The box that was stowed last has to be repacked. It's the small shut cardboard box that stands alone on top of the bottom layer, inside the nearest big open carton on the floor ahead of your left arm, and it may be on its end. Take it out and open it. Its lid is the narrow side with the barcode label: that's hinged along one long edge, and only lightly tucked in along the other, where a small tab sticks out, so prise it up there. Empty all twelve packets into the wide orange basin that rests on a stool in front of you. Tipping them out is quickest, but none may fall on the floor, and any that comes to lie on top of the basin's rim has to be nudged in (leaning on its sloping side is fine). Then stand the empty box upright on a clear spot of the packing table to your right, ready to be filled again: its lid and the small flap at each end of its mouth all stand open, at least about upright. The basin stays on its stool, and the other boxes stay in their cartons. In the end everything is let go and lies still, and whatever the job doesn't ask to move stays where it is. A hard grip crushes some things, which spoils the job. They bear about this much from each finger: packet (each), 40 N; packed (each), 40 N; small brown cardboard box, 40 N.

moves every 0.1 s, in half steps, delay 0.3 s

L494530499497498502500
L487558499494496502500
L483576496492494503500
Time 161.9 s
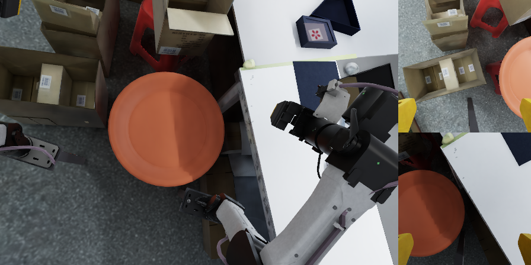C573 R591623283517587546594500466094 L422626340514589543596499471094

L487550494497496502500
L483546492499494503500
L481552496499492503500
L477568494495492503500
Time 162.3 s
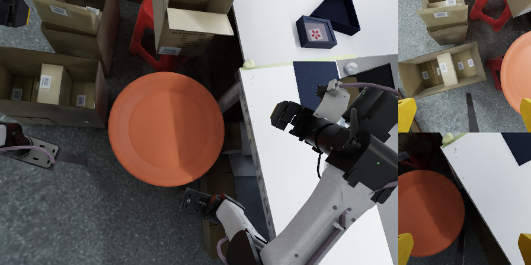C573 R591623283517587546594500466094 L421639340513592537596498473094

L481550496497494502500
L481550496498494504500
L480554499499492503500
L478570495496492505500
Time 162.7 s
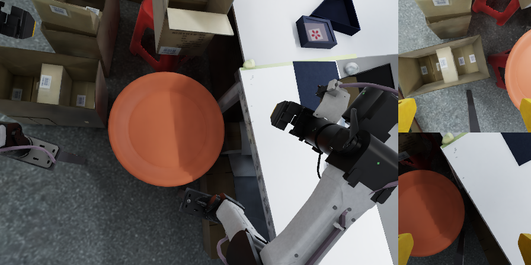C573 R591623283517587546594500466094 L419650339511594533597498475094

L481550496498494504500
L481550496495494503500
L479558501497492502500
L477574498493492504500
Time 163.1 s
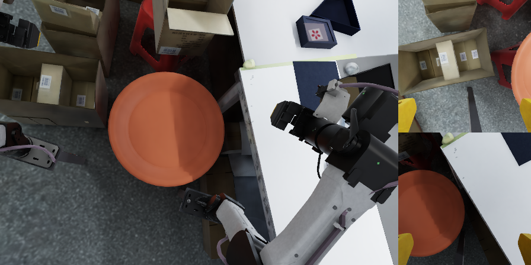C573 R591623283517587546594500466094 L416661339508595530598499478094

L482560497492494503500
L482562497491494504500
L479566501493492504500
L477582498491492504500
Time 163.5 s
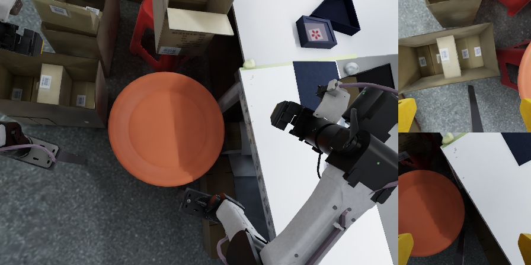C573 R591623283517587546594500466094 L414673338506596527598499481094

L480562494491492504500
L481560496491492504500
L479566501493492504500
L476582496491490504500
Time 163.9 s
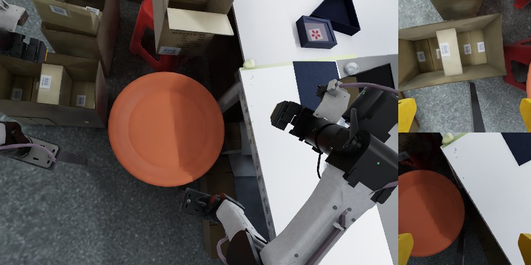C573 R591623283517587546594500466094 L412685338504597523599500484094

L480562491491492504500
L481560493491492504500
L479566501493492504500
L476582496491490504500
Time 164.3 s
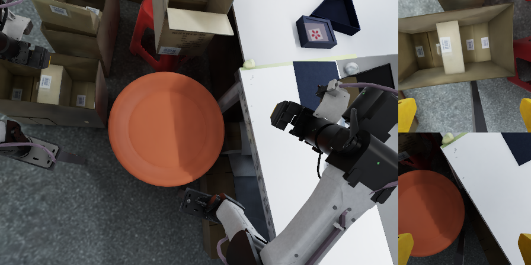C573 R591623283517587546594500466094 L409697338502598519599501486094

L481564489489490502500
L480560491491490504500
L480566499493490504500
L476582496491488504500
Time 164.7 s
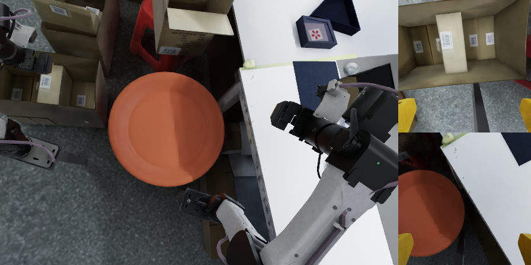C573 R591623283517587546594500466094 L407707337500599514599502488094

L481564489489490502500
L480562491491490504500
L480566499493490504500
L478580495491488504500
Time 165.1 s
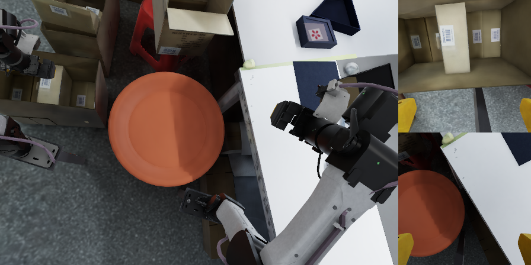C573 R591623283517587546594500466094 L405719337498599510600503491094

L480560494491490504500
L481558503495490503500
L480564517500492504500
L479576516499492503500
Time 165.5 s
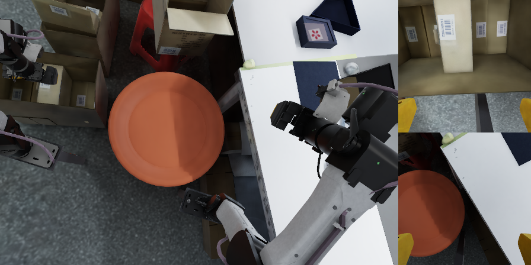C573 R591623283517587546594500466094 L403731334496600504600504493094

L481556512499492503500
L484556515501494502500
L484564522504496502500
L482580521504496502500
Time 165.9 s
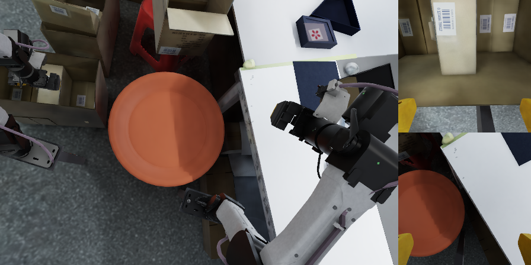C573 R591623283517587546594500466094 L401743333496600501600504495094

L486562511
L486556511
L486552519
L486552519
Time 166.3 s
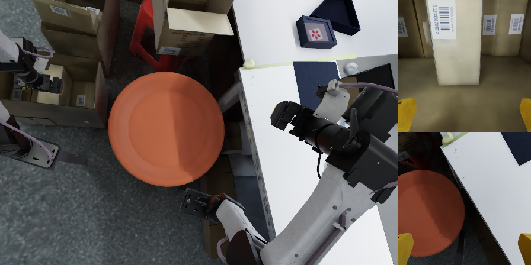C573 R591623283517587546594500466094 L400754334495600501600505496094

L486546511
L487538513
L486528516
L488522515
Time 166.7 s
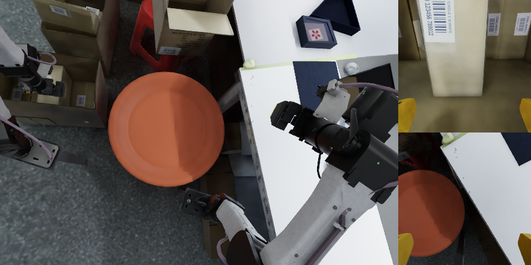C573 R591623283517587546594500466094 L399762334495600502600505497094

L489520516
L489522516
L488522515
L490522514
